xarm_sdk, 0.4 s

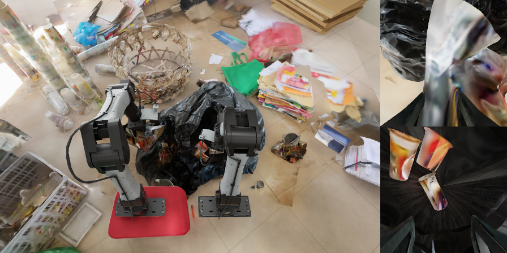R 333 -179 161, 26 5 -97, 93 -27 24, 63. L 331 178 340, 1 -17 -99, -100 -9 1, 36. Camera -110 -32 1089, 51 0 -86, -1 -100 0
right.set_servo_cartesian([333.4, -178.6, 160.5, 166.2, -6.4, 75.7])
right.set_gripper_position(542)
left.set_servo_cartesian([330.8, 178.1, 339.9, 179.7, -9.6, -84.8])
left.set_gripper_position(311)

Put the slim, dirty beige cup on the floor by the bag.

right.set_servo_cartesian([339.6, -183.1, 131.5, 168.2, -1.5, 83.3])
right.set_gripper_position(552)
left.set_servo_cartesian([330.7, 178.1, 339.7, 179.7, -9.6, -84.8])
left.set_gripper_position(249)
